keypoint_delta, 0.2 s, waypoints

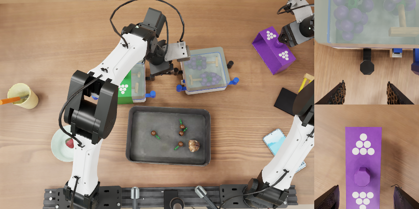R 420 756 471, -15 94 30, 90 0 44, 54. L 36 823 396, 46 89 5, 14 -1 -99, 46. Camera 902, -1 95 30, 100 1 0

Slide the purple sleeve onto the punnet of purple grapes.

R488514498496500498504500502 L509526499496503491493506500
